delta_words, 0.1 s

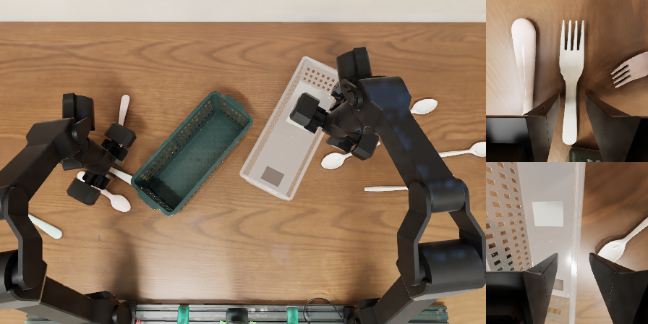R 176 674 248, -17 98 9, 87 19 -45, 40. L -313 741 182, 0 100 0, 45 0 89, 32. Camera 753, 0 96 27, 100 0 0

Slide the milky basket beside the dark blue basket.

R right 1 up 1 tipaway 0 close 2 L down 2 near 1 cw 1 open 1
